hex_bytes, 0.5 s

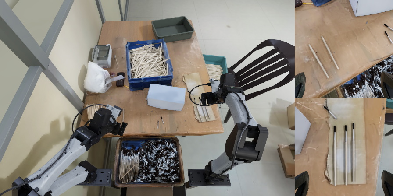R 354 798 495, -6 90 43, 99 1 12, 97. L -169 777 352, 31 73 61, 90 -1 -44, 97. Camera 952, -1 84 54, 100 2 0

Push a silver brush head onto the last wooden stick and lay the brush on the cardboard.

7D97EF84580F7D080E00C8017FC7FD800800800010
